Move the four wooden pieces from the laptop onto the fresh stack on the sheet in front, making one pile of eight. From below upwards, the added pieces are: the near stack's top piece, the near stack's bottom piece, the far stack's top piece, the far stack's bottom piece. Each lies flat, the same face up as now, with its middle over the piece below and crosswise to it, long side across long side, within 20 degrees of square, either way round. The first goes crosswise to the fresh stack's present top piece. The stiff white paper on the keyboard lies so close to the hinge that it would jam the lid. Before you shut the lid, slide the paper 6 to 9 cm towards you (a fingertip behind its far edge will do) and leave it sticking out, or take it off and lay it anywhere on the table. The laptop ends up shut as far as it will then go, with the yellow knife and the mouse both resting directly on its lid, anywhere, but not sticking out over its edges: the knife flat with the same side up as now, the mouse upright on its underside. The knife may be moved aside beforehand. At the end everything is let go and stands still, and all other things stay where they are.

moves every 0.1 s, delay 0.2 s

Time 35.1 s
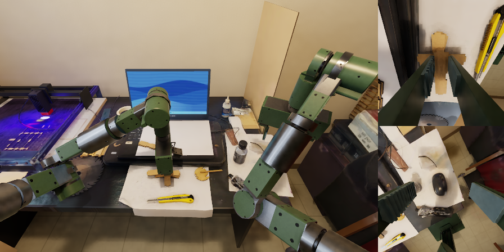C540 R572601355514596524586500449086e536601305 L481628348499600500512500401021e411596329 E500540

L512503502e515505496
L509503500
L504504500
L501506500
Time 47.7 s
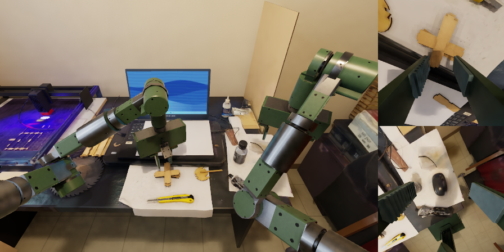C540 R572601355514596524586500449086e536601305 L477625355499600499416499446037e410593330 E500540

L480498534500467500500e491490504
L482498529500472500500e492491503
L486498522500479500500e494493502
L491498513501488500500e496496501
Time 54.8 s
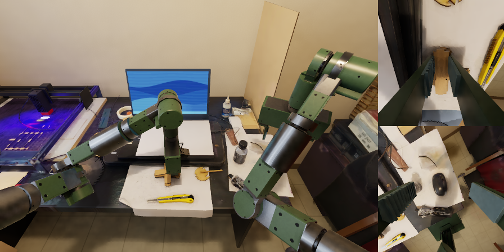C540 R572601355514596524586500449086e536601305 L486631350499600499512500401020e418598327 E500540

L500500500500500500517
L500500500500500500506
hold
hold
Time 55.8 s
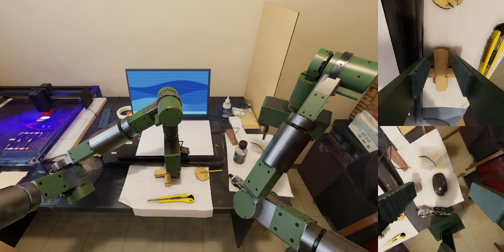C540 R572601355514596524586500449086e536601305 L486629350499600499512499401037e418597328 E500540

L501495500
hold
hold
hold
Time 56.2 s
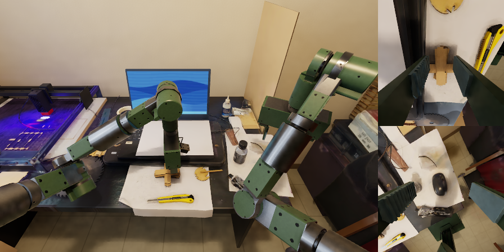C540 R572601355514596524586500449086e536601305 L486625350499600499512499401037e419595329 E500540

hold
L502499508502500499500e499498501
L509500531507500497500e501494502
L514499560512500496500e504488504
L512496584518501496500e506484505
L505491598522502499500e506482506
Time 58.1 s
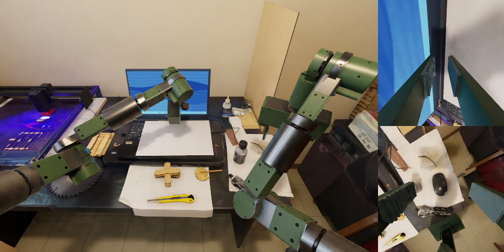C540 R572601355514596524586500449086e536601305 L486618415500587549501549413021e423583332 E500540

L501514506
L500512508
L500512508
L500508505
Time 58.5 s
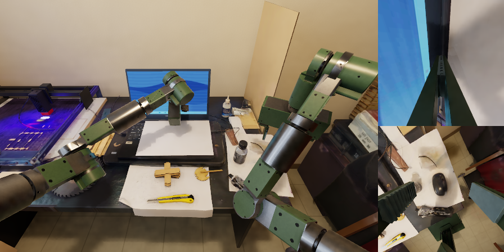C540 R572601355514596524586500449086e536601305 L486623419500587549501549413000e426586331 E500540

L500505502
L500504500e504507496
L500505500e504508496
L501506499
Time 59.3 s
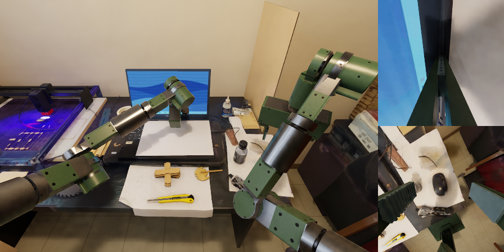C540 R572601355514596524586500449086e536601305 L486628421500587550501550413000e428588329 E500540

L500502493
L500502491
L500502490
L499502490
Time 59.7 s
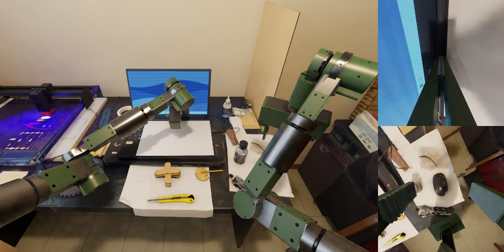C540 R572601355514596524586500449086e536601305 L486627419500586551500551414000e427590329 E500540

L499502490
L499502490
L500502490
L500502490
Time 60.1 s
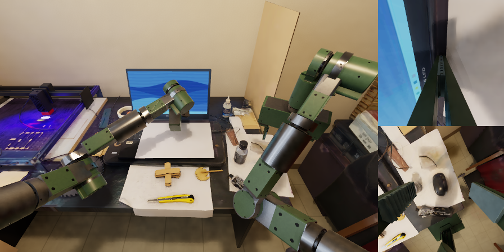C540 R572601355514596524586500449086e536601305 L487627416500586551500551414000e426592328 E500540

L499502490
L499502490
L499502490
L499502490
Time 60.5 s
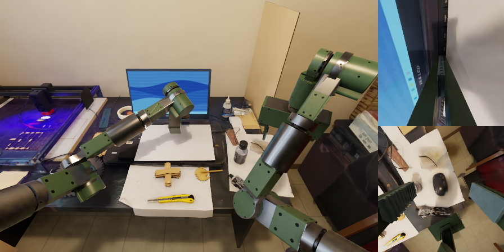C540 R572601355514596524586500449086e536601305 L487627412500586551500551414000e425595327 E500540

L500502490
L500502490
L499502489e501510495
L499502489e501510494
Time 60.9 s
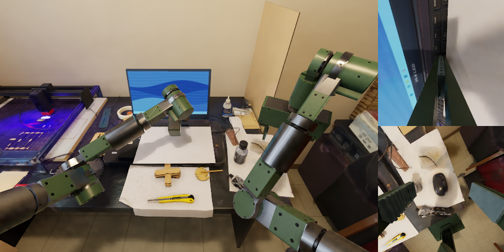C540 R572601355514596524586500449086e536601305 L487627408500586551500551414000e424597326 E500540

L500503489
L500502490
L500502490
L500502490
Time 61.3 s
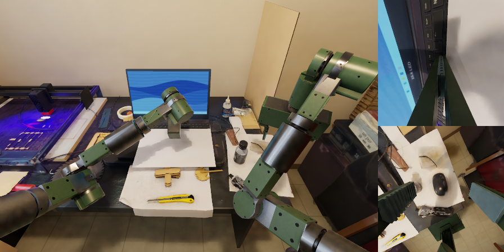C540 R572601355514596524586500449086e536601305 L486627405500586551500551414000e424600325 E500540

L500502493
L500502497
L499500499
L499499499
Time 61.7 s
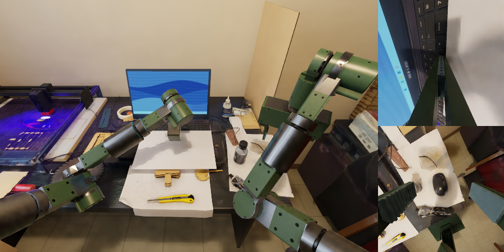C540 R572601355514596524586500449086e536601305 L487627402500586551500551414000e424602324 E500540

hold
L500494499
L500488499
L500485500
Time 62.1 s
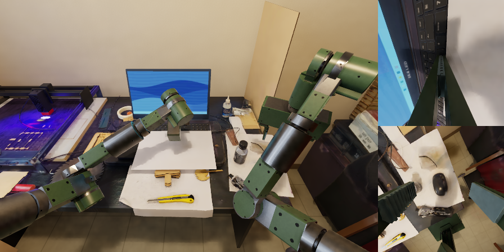C540 R572601355514596524586500449086e536601305 L486627401500587550500550413000e424601325 E500540

L500486500
L500492500
L500497500
hold
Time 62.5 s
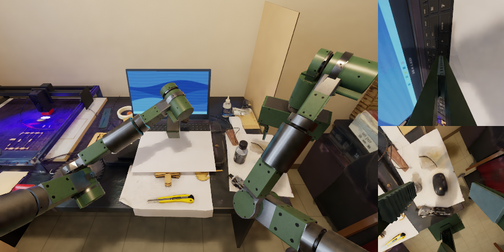C540 R572601355514596524586500449086e536601305 L486624401499587549501549413000e424599326 E500540

hold
L498491507502500500500e501497501
L491468524506500499500e503489504
L481439542510500498500e505479508
L471417552513500498500e508471510
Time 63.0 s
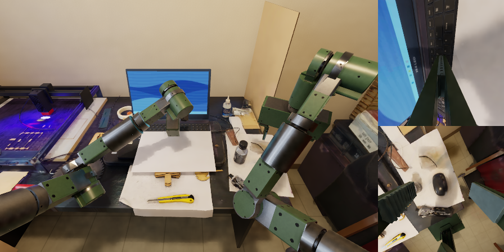C540 R572601355514596524586500449086e536601305 L485620404500586551501551414000e425597326 E500540

L462408552515499499500e509467510
L458411545514499500500e510467509
L459423535511499501500e510469507
L467441524508499501500e508474505
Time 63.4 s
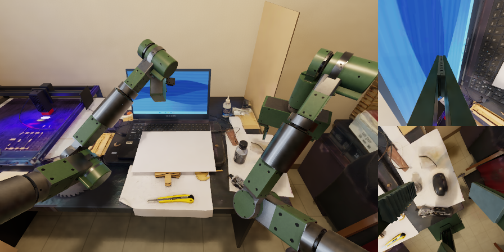C540 R572601355514596524586500449086e536601305 L471586424501575566501566425000e428587330 E500540

L479464513505499500500e505484502
L492485504e502494501
L499496501
hold
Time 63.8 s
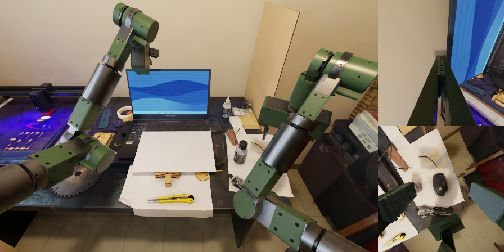C540 R572601355514596524586500449086e536601305 L459565433499567574501574433000e430578332 E500540

hold
hold
R500505501501498499500 L500502505
R499511501502497499500 L500505511
R499514501503497499500 L500506513
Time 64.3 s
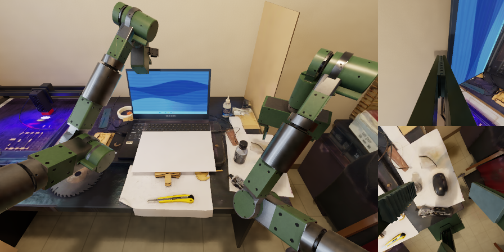C540 R572601355514596524587500450086e536602304 L459565434499567574501574433000e430577332 E500540

R499514501503497498500 L500505512
R499514500503497498500 L500505512e490493504
R499514500503497499500 L499505513e489492504
R499509500 L498503508
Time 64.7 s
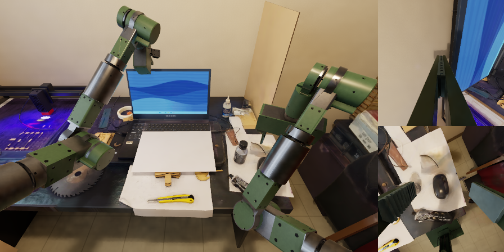C540 R572606356515595528589500454086e536607300 L460568438500567574501574433000e430576332 E500540

R499507500501498499500 L499504504
R500508501502498499500e509513496 L500507504
R500511501502498499500e511517493 L500510505
R500513501502497498500 L499513505
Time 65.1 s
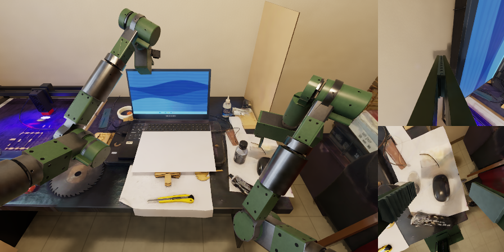C540 R571610356515593532590500457086e536612296 L460570442500567574501574433000e428575333 E500540

R499510500502498499500 L499509504
R499510500502498499500 L500506500e493502501
R499512500503497499500e512517491 L500506497e492503501
R499514500503497499500e516520490 L499504492499500500500
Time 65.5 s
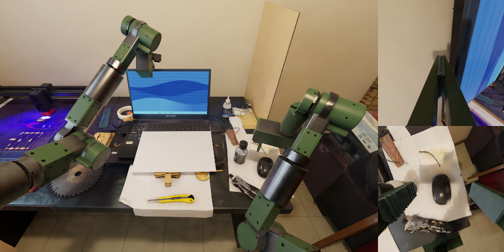C540 R571615356516592536592500460086e539618292 L460574443500567574501574433000e427576333 E500540

R501514500502497498500 L499501487498500500500
R500514501502497498500 L500499486498500500500
R500509501 L500500491
R500503499e514508502 L500500491498500500500
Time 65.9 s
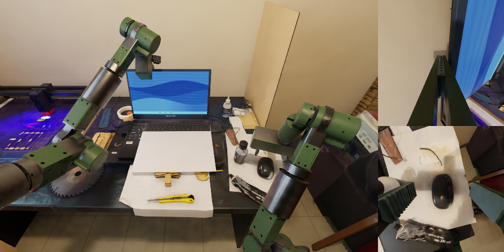C540 R571621357516590540593500465086e542625288 L460574440500568574501574432000e425578333 E500540

Re517507505 L500500488
L499501486498500500500
L499501485497500500500
L500501488
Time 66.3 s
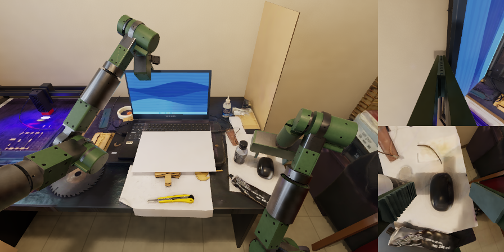C540 R571623356516590541594499465086e546628287 L459573436500569572501572431000e425580332 E500540

L500502488498500500500
Re509503503 L500503486497500500500e495502500
Re510503503 L500504485497499500500e494502501
L500504485497499500500
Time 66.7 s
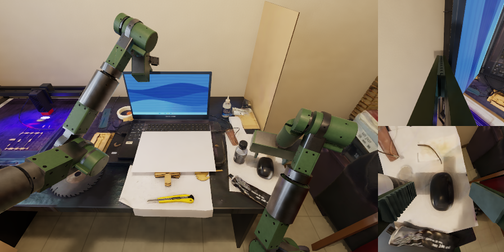C540 R571623356516590541594499465086e546628287 L459573430500571571501571429000e425581332 E500540

L500505485
L500505485497500500500
L500505485496500500500
L500505488497500500500
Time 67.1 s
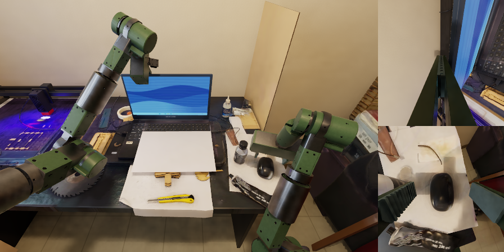C540 R571623356516590541594499465086e548629287 L459573425499572569501569428000e424582332 E500540

L500507488
L500508486497500500500
L500508486496500500500
L499507486497500500500
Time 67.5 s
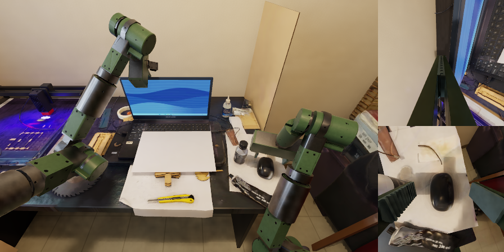C540 R571623356516590541594499465086e548629287 L459575419500575567500567425000e424585331 E500540

L500507486498500500500
L500508486497499500500e495504499
L500507486497499500500e494503500
Re505501501 L499505489
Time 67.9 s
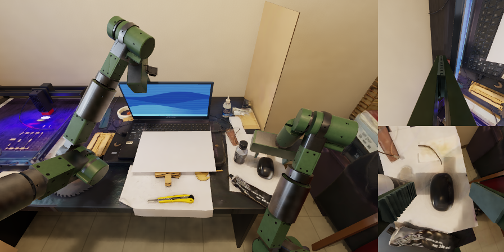C540 R571623356516590541594499465086e548629288 L460578413500577563500563423000e425587330 E500540

Re505501502 L499506490498500500500
L500508489
L500509487497500500500
L500509487497500500500
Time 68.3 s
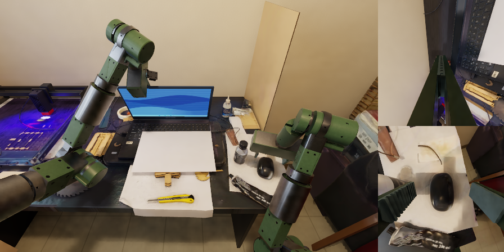C540 R571623356516590541594499465086e549629288 L460580408500579561501561421000e423589330 E500540

L499509488497500500500e494504499
L500509488e492504500
L499508488498500500500
L499507490
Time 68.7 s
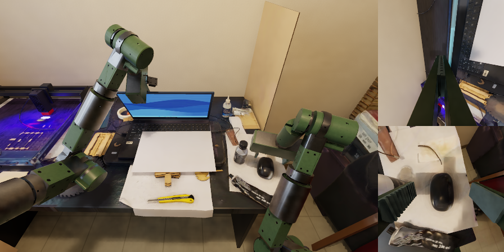C540 R571623356516590541594499465086e549629288 L460584403500581558500558419000e423592329 E500540

L500508491498500500500
L500510491497500500500
L500511490497500500500e494503499
L499511490497500500500e491503500
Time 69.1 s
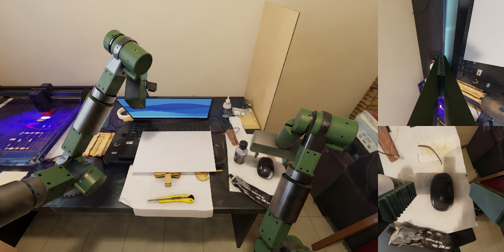C540 R571623356516590541594499465086e550629288 L460587400500582557500557418000e422594328 E500540

L499511490497500500500
L500511489497499500500
L500511489497499500500
L499507493e492502500
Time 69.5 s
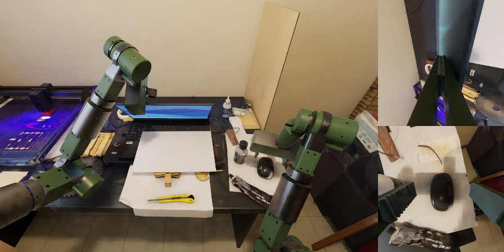C540 R571623356516590541594499465086e550629288 L460592395500585553501553415000e420596328 E500540

L499509494498500500500e489501501
L499511494498501500500
L500512493497500500500
L500513493497500501500
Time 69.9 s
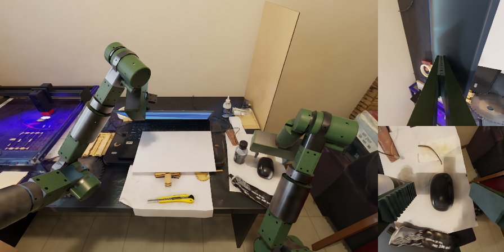C540 R571623356516590541594499465086e550629288 L460595392500586550501550414000e418598327 E500540

L500513493497500500500
L499513493497500500500e490503499
L500513492497500500500e488502500
L499510494
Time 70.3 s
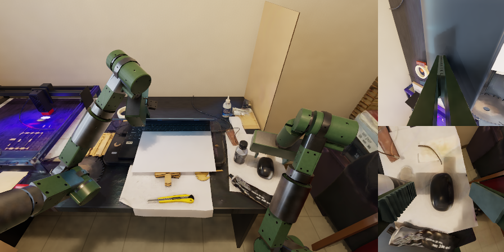C540 R571623356516590541594499465086e550629288 L460601389500589546500546411000e417601326 E500540

L499511496498500500500
L500513497497500500500
L500514497497500500500e491502500
L499514496497500500500e489501500
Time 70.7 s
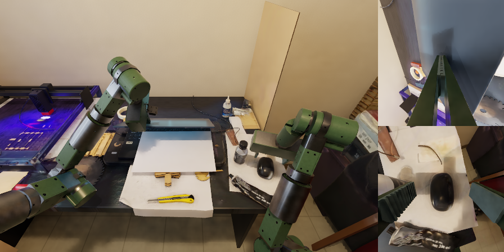C540 R571623356516590541594499465086e550629288 L460605387500590544500544410000e415602325 E500540

L498514496497500500500
L500514496497499500500
L500515497497499500500
L500510498e489499501
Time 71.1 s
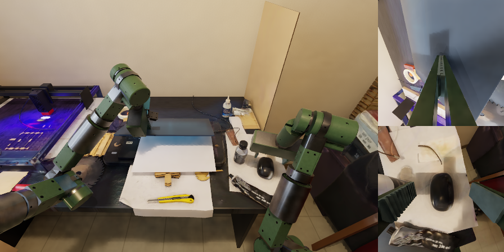C540 R571623356516590541594499465086e550629288 L460611385500592540501540408000e411604325 E500540

L500510498498500500500e487497502
L499512499
L499514499498500501500
L499515499497500500500
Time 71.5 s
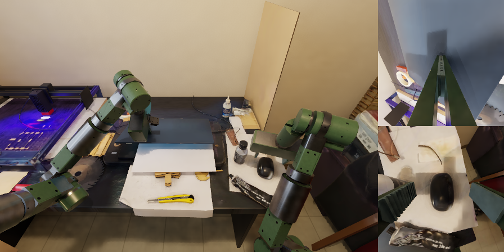C540 R571623356516590541594499465086e550629288 L460617384500593537501537407000e409605324 E500540

L500514499497500500500e492499500
L500513499497500500500e491498501
L499511500
L499510500498500500500
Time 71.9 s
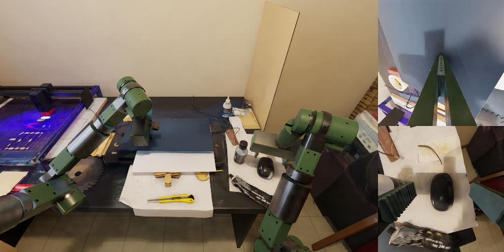C540 R571623356516590541594499465086e550629288 L460623383500594533501533406000e407606323 E500540

L499506499
hold
Le495496502
L500498500499500500500e495492505
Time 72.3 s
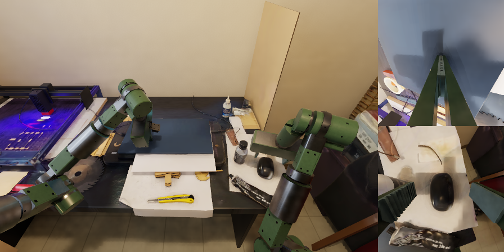C540 R571623356516590541594499465086e550629288 L460625383500595531501531405000e406606323 E500540

L500494500497500500500
L499493500
L499495500
L500495500499500500540
